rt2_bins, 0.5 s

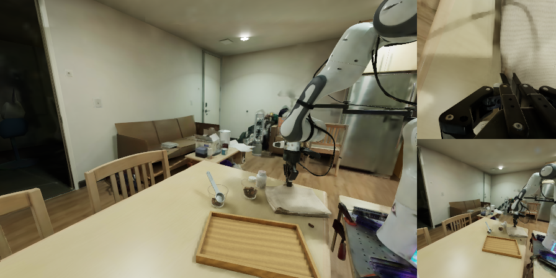R 354 -158 44, -3 11 -99, -44 89 11, 9. Camera 281 666 437, 54 -81 -23, -83 -56 1

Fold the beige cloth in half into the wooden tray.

0 128 128 128 128 128 128 254
